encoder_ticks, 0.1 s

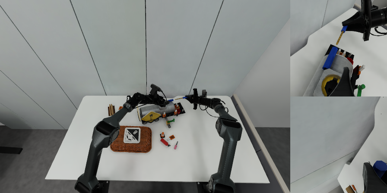R joints -14 140 -106 74 49 -3, 600 -285 136, 65 60 -46, -50 -12 -86, 13. L joints -28 132 -113 -63 38 55, 492 -89 239, 34 -80 -50, -78 -54 33, 61. Camera -60 24 955, 63 2 -77, 1 -100 -2
1894,3646,837,2891,2602,2014,13,1729,3554,764,1332,2482,2675,61

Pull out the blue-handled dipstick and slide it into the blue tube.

1904,3632,867,2909,2590,1994,0,1729,3554,764,1332,2482,2675,60
